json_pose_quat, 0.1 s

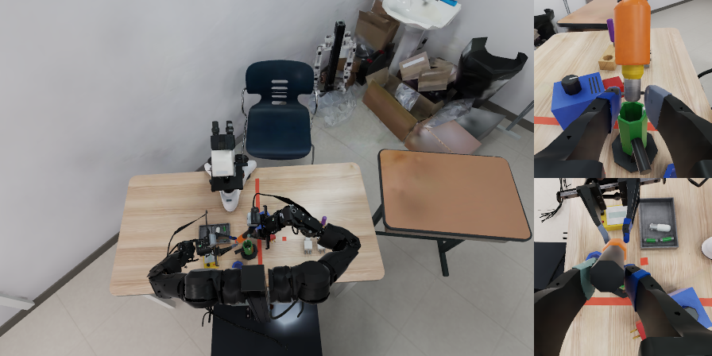R 234 32 264, -2 74 -67, 100 2 -1, 21. L 232 96 173, 15 -99 -7, -99 -14 -9, 19. Camera -182 -38 1380, 51 0 -86, -4 -100 -2
{"right": {"position": [0.234, 0.032, 0.264], "rotation": [0.294, -0.642, -0.649, -0.283], "gripper": 0.021}, "left": {"position": [0.232, 0.096, 0.173], "rotation": [0.422, 0.533, -0.500, 0.537], "gripper": 0.019}}

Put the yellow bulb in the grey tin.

{"right": {"position": [0.234, 0.031, 0.267], "rotation": [0.296, -0.641, -0.650, -0.282], "gripper": 0.000}, "left": {"position": [0.231, 0.101, 0.167], "rotation": [0.421, 0.534, -0.500, 0.537], "gripper": 0.000}}
